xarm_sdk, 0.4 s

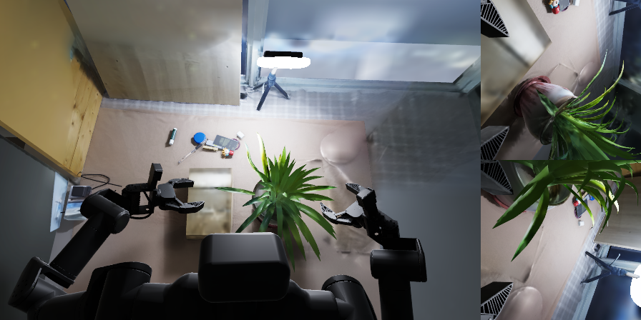R 370 -298 189, 62 49 -61, 63 -78 2, 108. L 349 137 149, 26 -87 -41, -76 -45 48, 108. Camera 44 -1 1245, 37 1 -93, 6 -100 1
right.set_servo_cartesian([369.8, -298.2, 189.1, 178.4, -52.7, 40.3])
right.set_gripper_position(850)
left.set_servo_cartesian([348.8, 137.3, 149.4, 131.0, -51.0, -17.3])
left.set_gripper_position(850)

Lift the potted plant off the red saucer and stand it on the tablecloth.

right.set_servo_cartesian([364.4, -273.7, 150.8, 178.5, -50.7, 57.9])
left.set_servo_cartesian([352.5, 97.2, 143.7, 150.8, -54.2, -46.3])
